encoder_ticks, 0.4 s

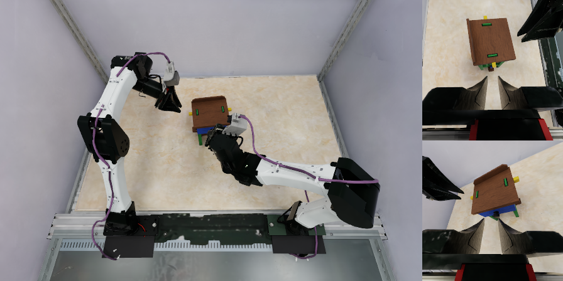R joints 60 82 46 15 47 44, 296 -11 189, 94 19 -27, 5 -88 -47, 33. L joints -9 125 127 -87 58 80, 402 123 209, -9 -85 -52, -99 5 10, 25. Camera -108 -19 862, 48 3 -88, 0 -100 -3
2735,2980,2567,2220,2582,2549,33,1951,3472,3488,1053,2704,2954,25

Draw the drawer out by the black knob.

2734,2984,2567,2218,2578,2546,34,1950,3471,3492,1053,2706,2953,24
